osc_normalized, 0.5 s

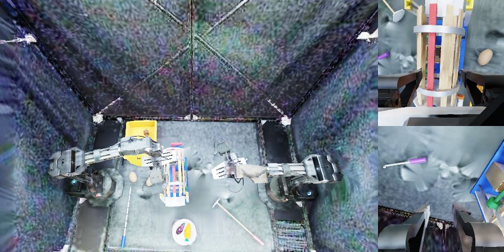R 55 -154 240, 33 11 -94, -35 94 -1, 30. L 52 107 262, -13 -22 -97, -13 97 -21, 59. Camera -225 -6 1236, 45 2 -89, 2 -100 -1

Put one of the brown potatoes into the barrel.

[0.000, 0.000, 0.000, 0.000, 0.000, 0.000, 0.07, -0.023, 0.102, -0.036, -0.050, -0.011, 0.574, -0.85]
